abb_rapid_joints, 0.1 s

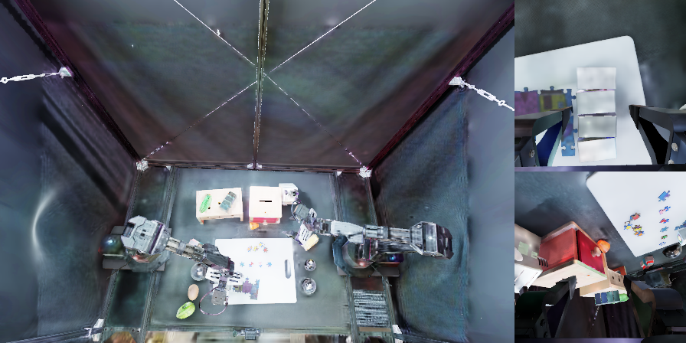R joints -13 -29 53 -10 20 26, 85 -144 163, 22 67 -71, -88 45 15, 63. L joints -12 17 22 -20 52 98, -138 111 29, -26 5 -96, 16 99 1, 63. Camera -205 19 1252, 44 -2 -90, 2 -100 4
T_ROB_R: MoveAbsJ [-13.2,-29.0,53.4,-10.3,19.7,26.0], vmax, fine, tool0;
T_ROB_R: g_MoveTo 62.8;
T_ROB_L: MoveAbsJ [-12.5,16.6,22.2,-19.5,51.8,97.5], vmax, fine, tool0;
T_ROB_L: g_MoveTo 62.8;

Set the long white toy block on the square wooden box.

T_ROB_L: g_MoveTo 59.6;
